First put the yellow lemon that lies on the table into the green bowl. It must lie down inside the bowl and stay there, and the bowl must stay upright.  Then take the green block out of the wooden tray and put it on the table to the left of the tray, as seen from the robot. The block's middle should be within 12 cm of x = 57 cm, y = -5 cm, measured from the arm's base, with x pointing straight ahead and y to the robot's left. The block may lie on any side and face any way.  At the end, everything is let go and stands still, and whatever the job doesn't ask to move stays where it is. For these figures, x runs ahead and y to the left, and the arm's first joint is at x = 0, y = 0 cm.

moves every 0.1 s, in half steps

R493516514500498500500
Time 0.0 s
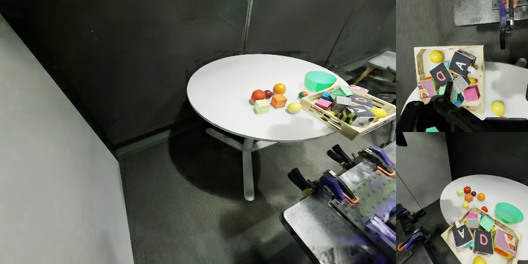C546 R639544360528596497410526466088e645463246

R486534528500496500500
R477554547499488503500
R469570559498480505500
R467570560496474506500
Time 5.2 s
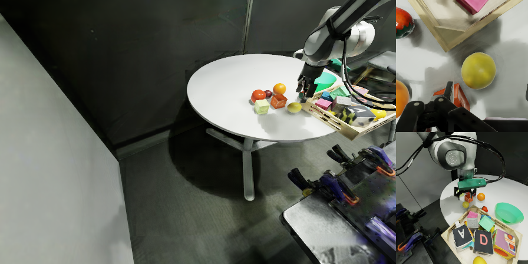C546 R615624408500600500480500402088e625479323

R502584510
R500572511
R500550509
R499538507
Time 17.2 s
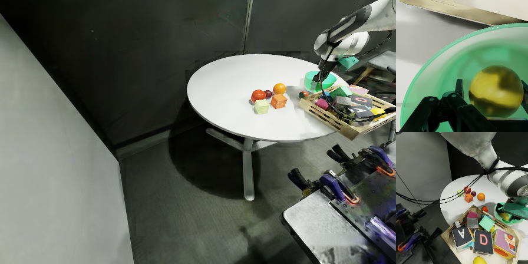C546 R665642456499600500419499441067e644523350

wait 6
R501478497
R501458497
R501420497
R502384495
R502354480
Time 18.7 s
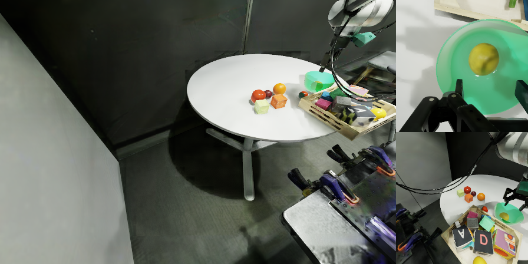C546 R666612455496600502418497443067e645505344

R517416368489510524500
R513438364491510524500
R499460392493506518500
R493470392493506518500
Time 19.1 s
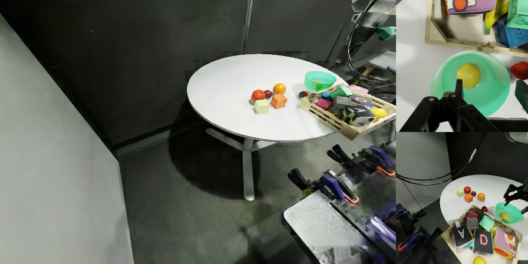C546 R671603442486599500416488447067e648493336

R492476390493506520500
R496478384494506522500
R498480400496506517500
R499480407498504516500
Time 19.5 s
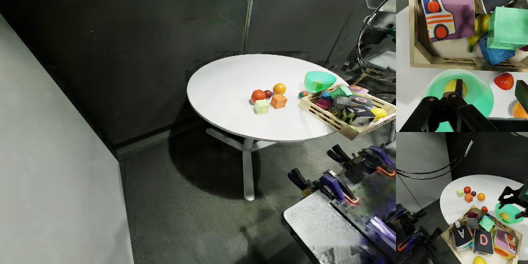C546 R672603431478598498415480451067e650486331

R496482415497504514500
R493484423499504513500
R494486431498504512500
R494486440500502509500
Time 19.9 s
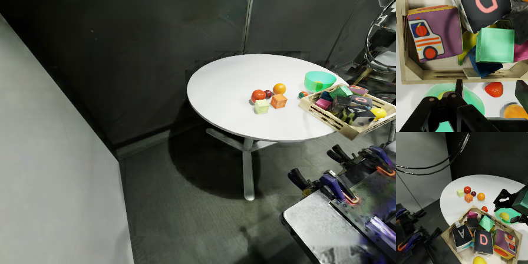C546 R673602422472596497416474453067e651482326

R493486453501502506500
R491486460
R493486464
R493486464
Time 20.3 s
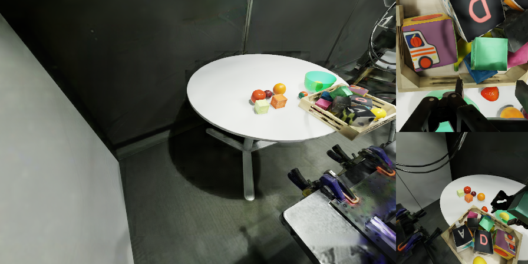C546 R673602419471596497416473454067e652480324

R495486463
R497486462
R496486465
R496488471
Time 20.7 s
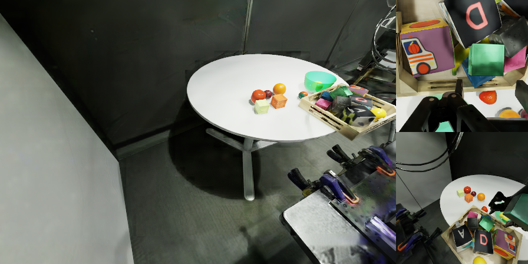C546 R674602416471596497416473454067e652479323

R494488476
R494488481
R493488483
R494488485
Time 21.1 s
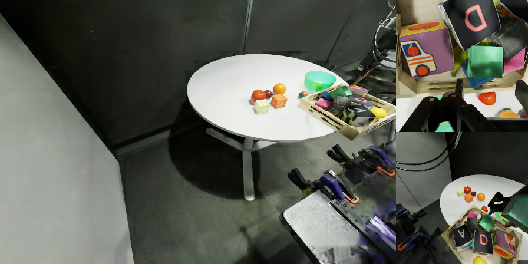C546 R674602415471596497416473454067e652478322

R494488485
R494488485
R497490488
R499494492
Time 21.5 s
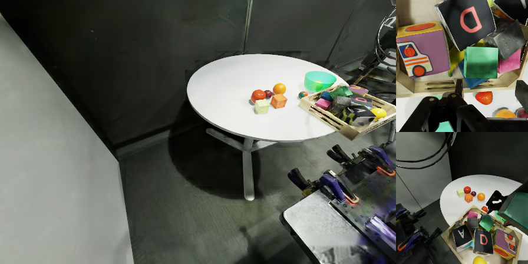C546 R673600413470595498416472453067e652477320

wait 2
R502504504
R502504504
R503504503
R503504503
R503504503
R503504503
R503504503
R503504503
R503504503
R503504503
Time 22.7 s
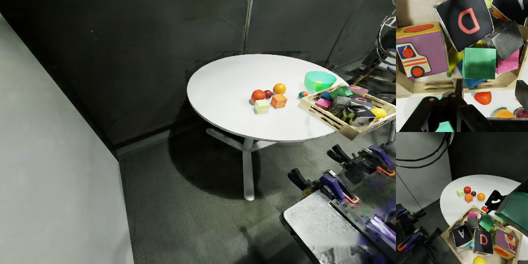C546 R673600413470595498416472453067e652476319

R503502503
R502500504
R502498504
hold
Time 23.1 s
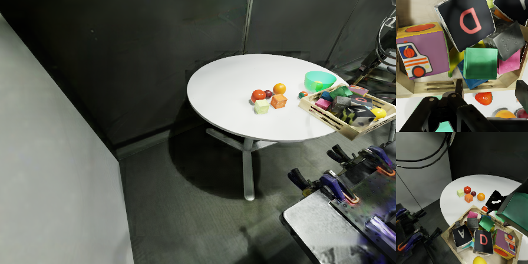C546 R673601413470595498416473453067e652477320

hold
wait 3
R492514501
R485528505500502500500
R475550507503506497500
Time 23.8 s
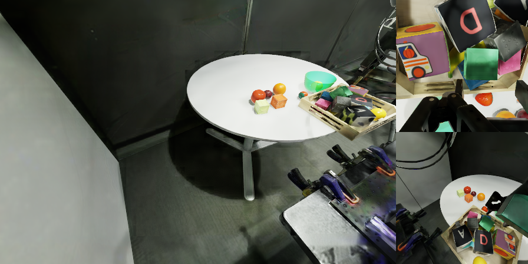C546 R673602413470596498416473453067e652477321

R468568512507508495500
R462576508507508495500
R464572502505510496500
R470562500506508498500
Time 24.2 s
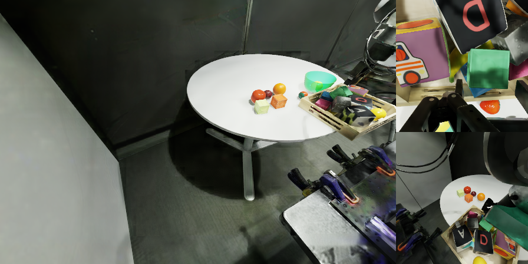C546 R669613415473596500415476453067e651480324

R478538501504508498500
R482530499504508500500
R485522500503508501500
R482522499503506501500
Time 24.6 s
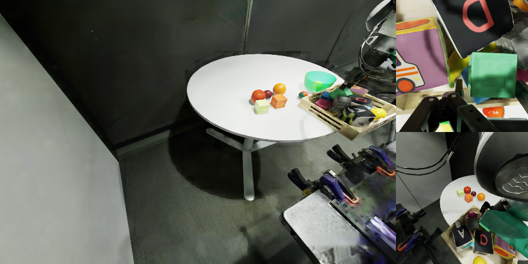C546 R668618415474597501414477454067e651482327

R482522499503506501500
R484520498
R484520498
R484520498
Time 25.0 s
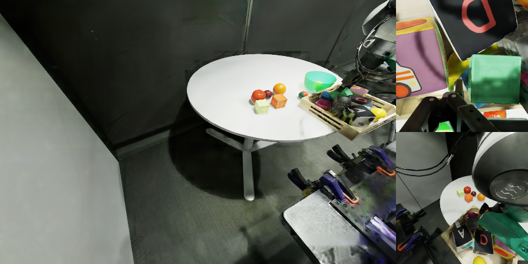C546 R667621415474597501414477454067e651483328

R484518498
R487514499
R488508498
R491502500
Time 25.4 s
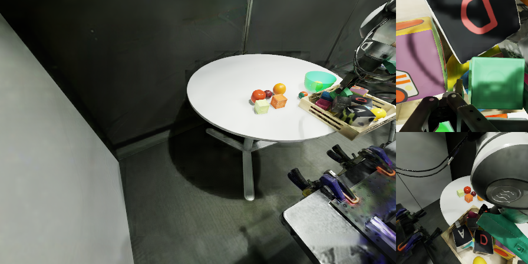C546 R666623415474597501414477455067e651484329

R491500500
R491500500
R491500500
R490500498
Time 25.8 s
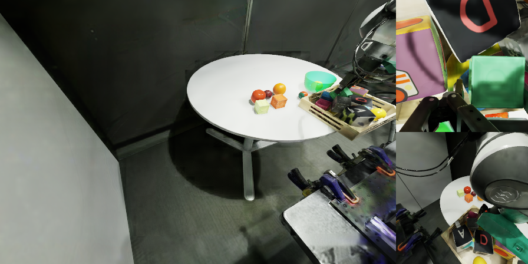C546 R666623415474596502413477456067e651484329

R492500497
R494498496
R498496496
R500494496
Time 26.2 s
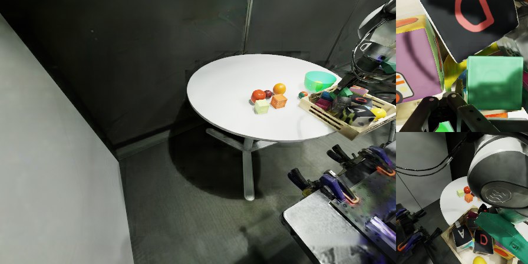C546 R665624415474596503413478456067e651484329

R501494497
R501494497
R501494497
R501496497
R501498497
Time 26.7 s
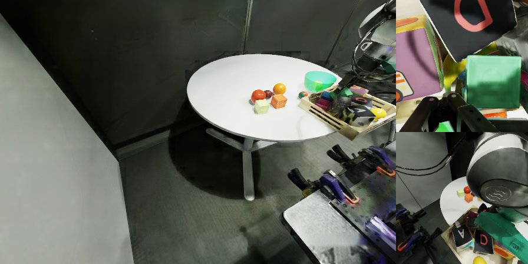C546 R665623415474596503413478456067e651484328

hold
hold
hold
hold
R503500501500500500460
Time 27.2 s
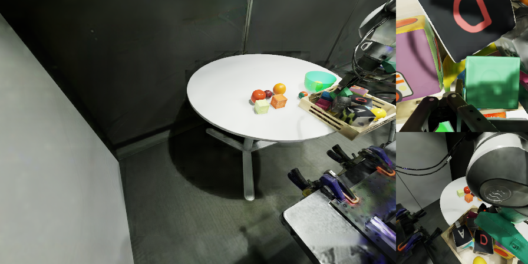C546 R665623415474596503413478456065e651484328

R503500501500500500460
R503500501500500500460
R503500501500500500460
R500502500498500501460
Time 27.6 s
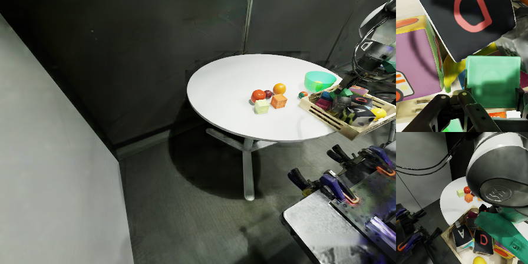C546 R665623415474596503413478456048e651484328

R500502500498500501460
R500502500498500501460
hold
hold
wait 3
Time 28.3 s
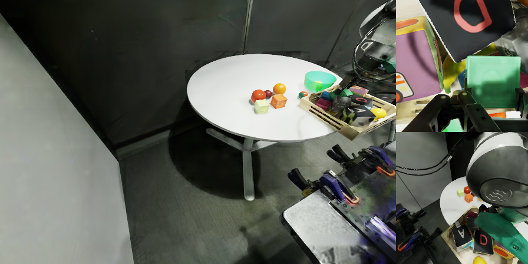C546 R665623415474596503413477456048e651484328

hold
hold
hold
hold
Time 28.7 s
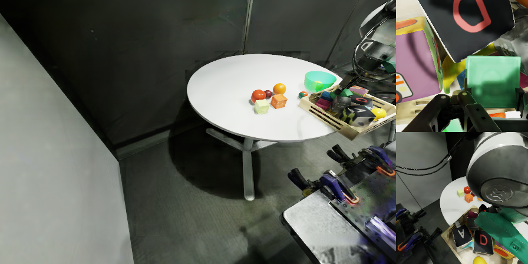C546 R665623415473596502413477456048e651484328

R502502504
hold
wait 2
R507482501
R513464499
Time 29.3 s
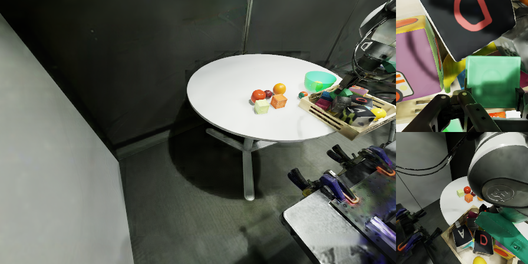C546 R665623415473596502413477456048e651483328

R519430498
R523402492
R497376484
R469362474498502496490
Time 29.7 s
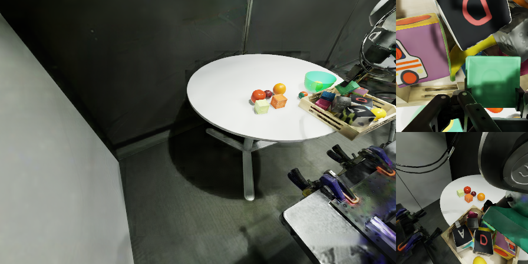C546 R668612417473596502414477455048e650480324

R433394466497502493490
R407430457493500490490
R392466451490500487490
R414488457491500489490
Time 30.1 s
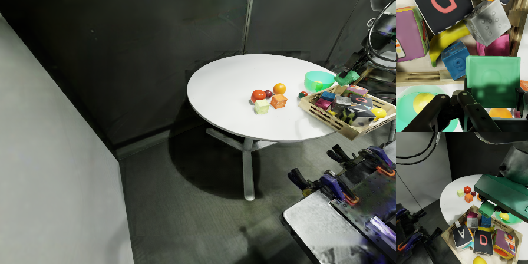C546 R657601414477597499413479455048e646474318

R419496459493502488490
R421498462494502485490
R414498463493502483490
R428496470496502486490
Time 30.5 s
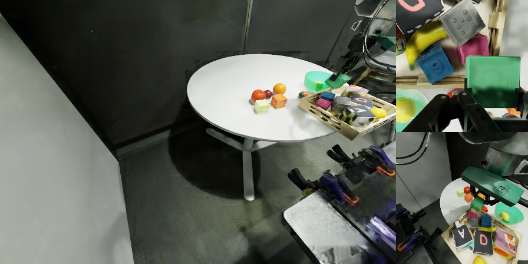C546 R646602411482598493413481455048e641473316

R423496472498502486490
R420496471497502484490
R410496469495502483490
R425494473497500488490
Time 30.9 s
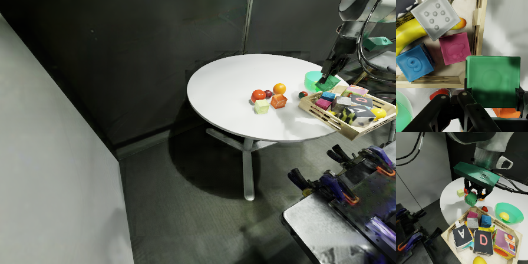C546 R634603409489599490412485456048e637472316

R423496472497500488490
R424496470496500486490
R415498465493502483490
R427496468494502487490
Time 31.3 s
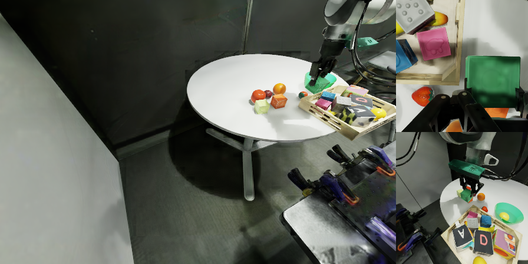C546 R623604407495599487411489455048e632472316

R424498470494500487490
R423502472492500486490
R415504474491500484490
R429504481493502488490
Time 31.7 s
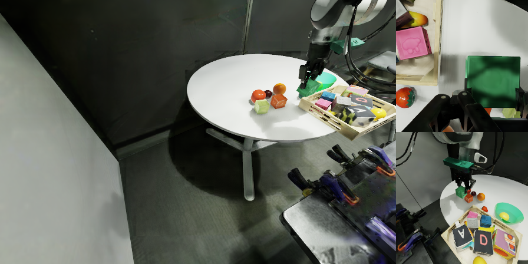C546 R611604403500599483411493455048e628473316

R426516486494500485490
R428528485492500486490
R421538484491500484490
R434534489493500488490
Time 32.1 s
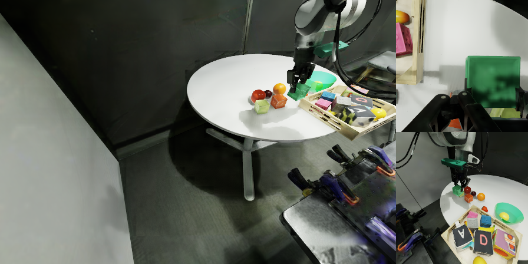C546 R601607400506598479411496454048e624476318

R441548490495500489490
R449560494495502489490
R451574493495502489490
R461560495497502493490
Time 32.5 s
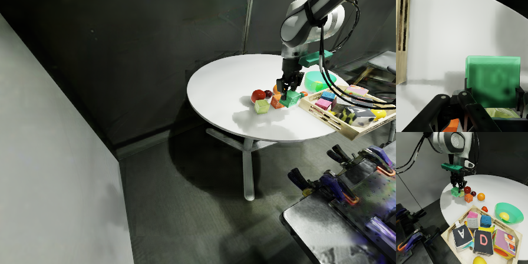C546 R594616399510597476411498454048e619480323

R469568498
R477570501
R482570503
R485558505
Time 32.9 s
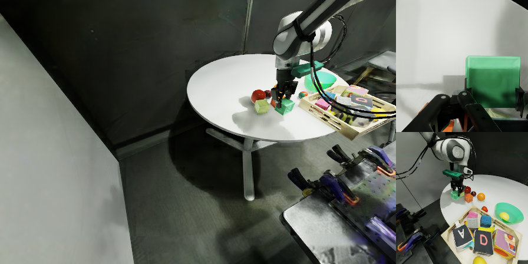C546 R592626398511596474411498455048e616486328

R485552505
R485542505
R485536505
R486530502
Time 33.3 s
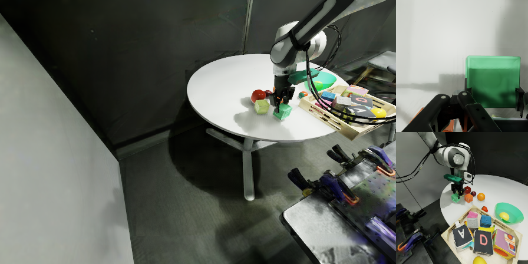C546 R592632398511596474411498455048e615490331

R486526502
R486520502
R486520502
R487520501
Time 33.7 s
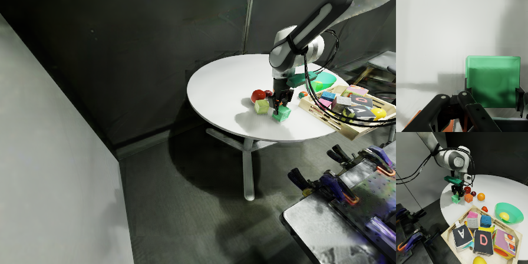C546 R592635398511596474411498455048e615492332

R487520501
R487516501
R487512501
R487506501
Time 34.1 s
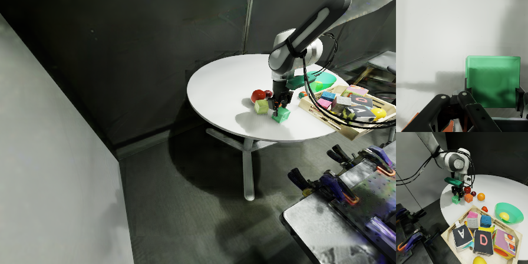C546 R592637398511596474411498455048e614493333

R487502501
R487502501
R487502501
R487502501
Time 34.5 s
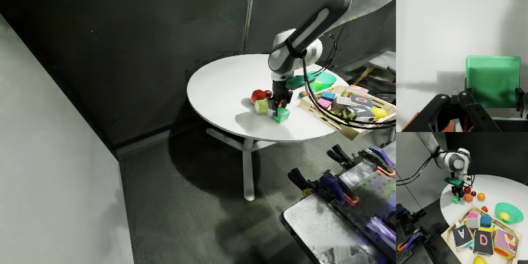C546 R592637398512596475411499455048e614493333

R489502500
R489502500
R489502500
R489502500
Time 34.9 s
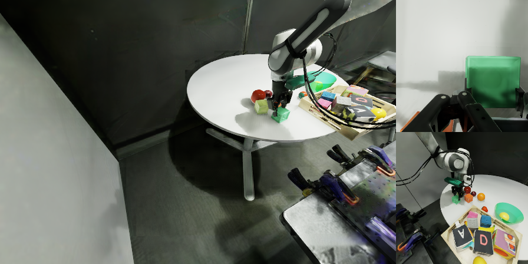C546 R591637399512596475411500455048e614493333

R489502500503500501531
R494502496502500499531
R499502494500500500531
R506502493499500498523
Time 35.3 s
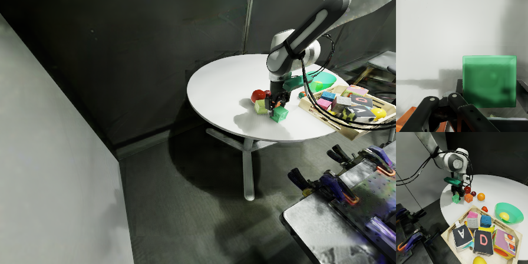C546 R589638399512597477411500455071e613493333

R508500494499500498513
R510498498
R508496499
R509496500
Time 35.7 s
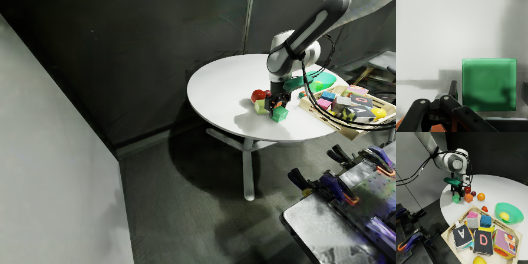C546 R590638398512596476411500455079e613493333

R507496501
R506496499
R504496498
R502496499
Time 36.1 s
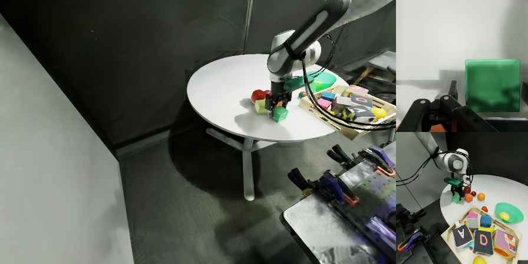C546 R590638399512596477411500455079e614493333

R499496498
R499476498
R499456498
R499420498
R501392493
R502374490
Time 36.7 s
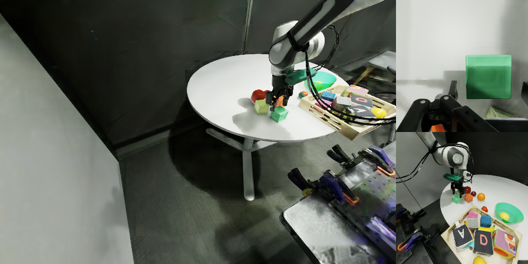C546 R590629400512597478411501455079e615488329

R503366488
R503386486
R503408486
R503446486
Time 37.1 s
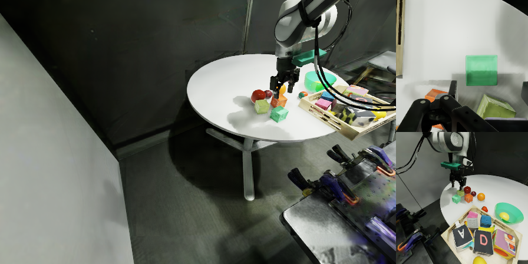C546 R590612400512597478411501455079e618480323

R503476486
R502494488
R502500490
R499500494
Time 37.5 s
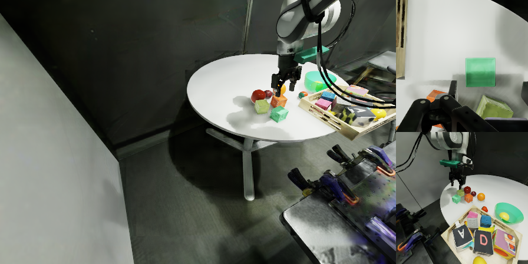C546 R590610399512597478411501455079e618479321

R499498494
R498498496
hold
hold
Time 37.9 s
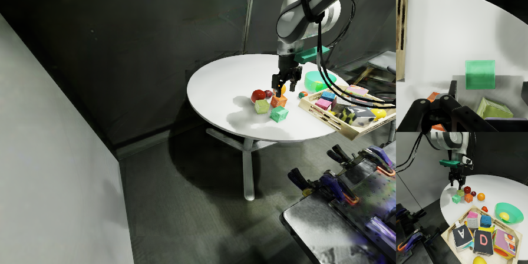C546 R591610398513596477411501455079e618479321

R496498502
R496498502
R496498502
R497498503
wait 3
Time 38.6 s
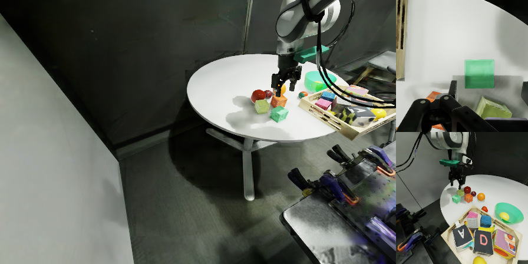C546 R590610399513596477411501455079e618479321

hold
hold
hold
hold
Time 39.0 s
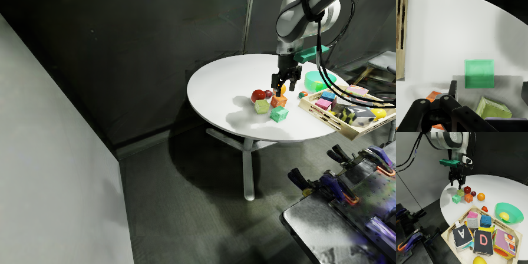C546 R590610399513596477411501455079e618479321

hold
hold
hold
hold
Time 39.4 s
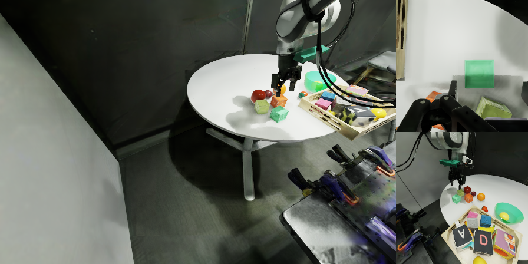C546 R590610399513596477411501455079e618479321

hold
hold
hold
hold
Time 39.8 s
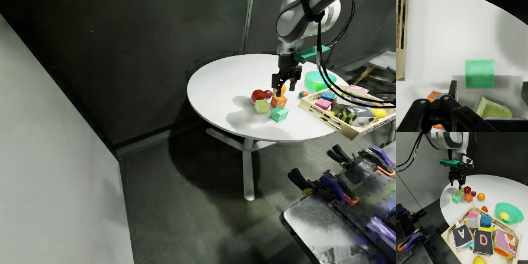C546 R591610399512596477411501455079e618479321

done
